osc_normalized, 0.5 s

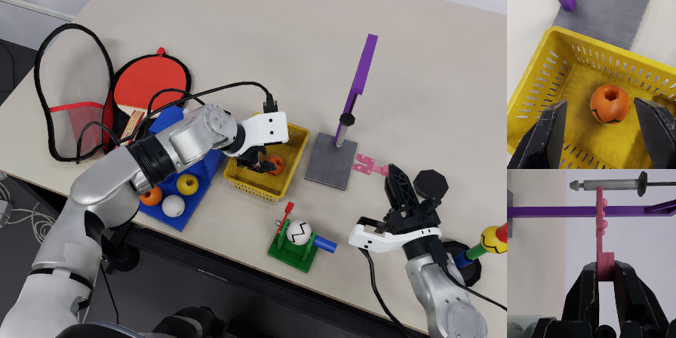R 415 -122 158, 80 61 0, 1 0 100, 12. L 421 74 66, 45 -45 -77, -84 -49 -21, 52. Camera 74 -59 687, 43 21 -88, 44 -90 0

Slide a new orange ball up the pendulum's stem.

[0.000, 0.000, 0.000, 0.000, 0.000, 0.000, 1.00, -0.307, 0.200, 0.286, -0.239, -0.057, -0.032, -0.23]
